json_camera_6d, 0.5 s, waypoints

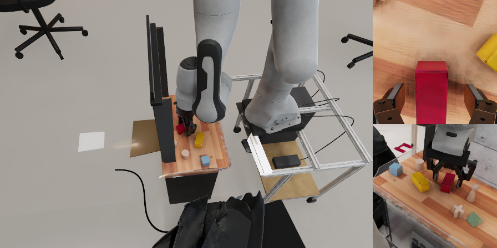R -8 14 960, -7 61 79, 43 74 -52, 60. Camera 819, 1 -57 -82
{"arm": {"position": [-0.008, 0.014, 0.960], "rotation": [0.899, -0.304, 0.316, 0.432, 0.735, -0.522], "gripper": 0.060}}

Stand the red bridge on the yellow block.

{"arm": {"position": [-0.009, 0.013, 0.962], "rotation": [0.897, -0.296, 0.327, 0.432, 0.740, -0.515], "gripper": 0.060}}
